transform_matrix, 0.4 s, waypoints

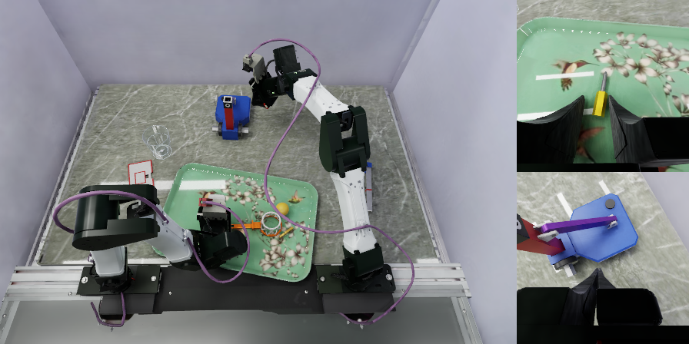R 549 -40 115, 39 71 -59, 88 -48 1, 0. L 196 64 23, 97 -4 -26, -4 -100 -1, 33. Camera -197 -38 878, 53 -2 -85, -1 -100 1
right matrix: 0.276 0.878 0.391 0.549 0.520 -0.478 0.708 -0.040 0.809 0.008 -0.588 0.115; gripper: 0.000
left matrix: 0.258 -0.042 0.965 0.196 -0.024 -0.999 -0.037 0.064 0.966 -0.013 -0.259 0.023; gripper: 0.033

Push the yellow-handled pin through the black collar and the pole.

right matrix: 0.276 0.878 0.391 0.550 0.520 -0.478 0.708 -0.040 0.809 0.008 -0.588 0.115
left matrix: 0.272 -0.059 0.961 0.195 -0.008 -0.998 -0.059 0.057 0.962 0.008 -0.272 0.022; gripper: 0.032
